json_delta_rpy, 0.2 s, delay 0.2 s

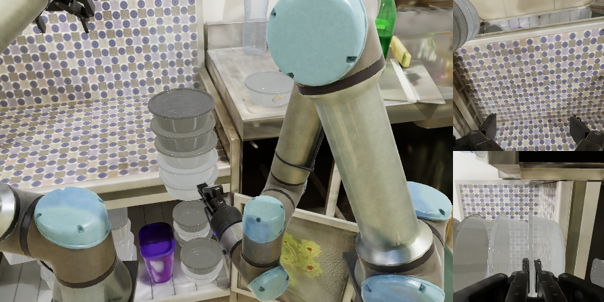R 237 81 600, 92 40 0, 0 0 -100, 8. L 368 369 953, 47 -1 -88, -2 100 -2, 88. Camera -562 66 1242, 83 -4 -55, -5 -100 0

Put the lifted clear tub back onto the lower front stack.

{"right": {"position": {"x": 3.3, "y": -1.4, "z": -55.0}, "rotation": {"roll": 0.0, "pitch": 0.3, "yaw": 1.9}, "grip": 0.00}}
